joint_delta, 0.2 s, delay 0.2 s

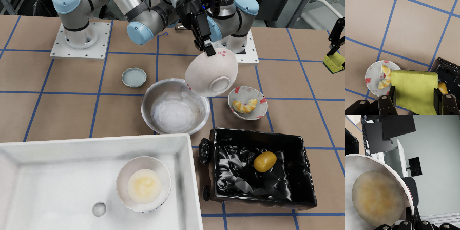R joints 141 -71 113 -214 -121 -74, 433 148 378, 93 33 -14, 20 -15 97, 6. L joints -57 -82 -94 -94 92 -76, 435 504 365, -1 -1 -100, 94 35 -1, 47. Camera 870 18 798, -50 6 -86, 1 100 6

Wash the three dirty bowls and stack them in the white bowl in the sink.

R492499501521513531494 L502503497506500502460
